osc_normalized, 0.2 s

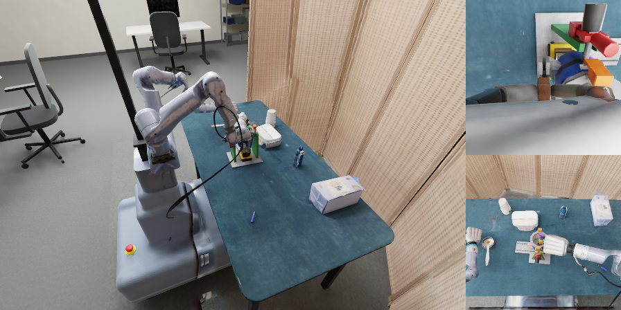R 400 -49 220, 15 2 -99, 6 100 3, 12, tips -6 111 103, -24 127 132, -28 82 82, -48 88 81, -64 89 70. L 495 449 36, 1 50 -86, 100 -1 0, 35, tips -16 105 110, -2 134 136, 8 89 66, 27 85 67, 45 85 61. Camera 66 -923 873, 24 73 -65, 95 -32 -1

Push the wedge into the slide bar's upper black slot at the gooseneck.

[0.000, 0.000, 0.000, 0.000, 0.000, 0.000, 0.70, 0.000, 0.000, 0.000, 0.000, 0.000, 0.000, 0.000, 0.000, 0.000, 0.000, 0.000, 0.000, 0.000, 0.000, 0.000, 0.000, 0.000, 0.000, 0.000, 0.000, 0.000, 0.36, 0.000, 0.000, 0.000, 0.000, 0.000, 0.000, 0.000, 0.000, 0.000, 0.000, 0.000, 0.000, 0.000, 0.000, 0.000]
